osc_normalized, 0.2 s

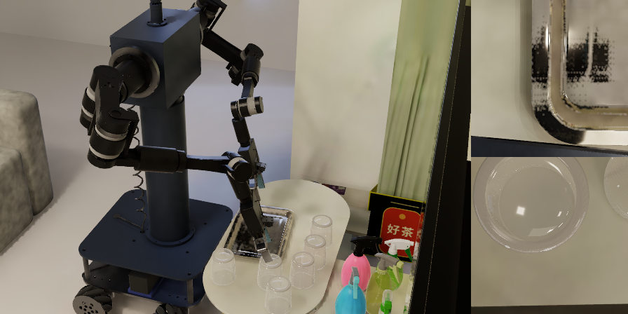R 529 -312 131, 33 11 -94, 30 -95 0, 84. L 388 67 76, 26 2 -96, 10 -99 0, 76. Base. Camera 933 -1839 1408, -27 82 -51, 95 32 0

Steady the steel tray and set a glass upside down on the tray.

[0.016, 0.009, -0.139, -0.008, 0.008, 0.007, -1.00, 0.016, 0.020, -0.113, 0.000, -0.002, 0.005, 0.15, 0.000, 0.000, 0.000]
